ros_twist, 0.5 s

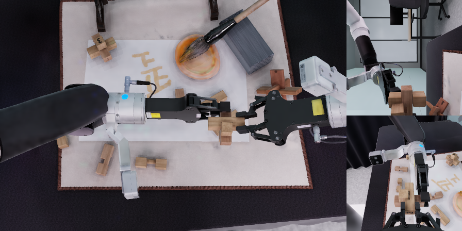R 353 -117 164, 2 91 -41, 99 -6 -9, 17. L 385 -82 140, -5 -100 0, -2 0 -100, 17. Camera 143 -5 860, 31 1 -95, -3 -100 -2

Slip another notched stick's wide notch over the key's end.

right_twist: {linear: {x: 0.002, y: -0.007, z: -0.010}, angular: {x: 0.01, y: -0.13, z: 0.05}}
right_gripper: {position: 0.000}
left_twist: {linear: {x: 0.002, y: 0.000, z: -0.001}, angular: {x: 0.00, y: 0.00, z: 0.00}}
left_gripper: {position: 0.000}
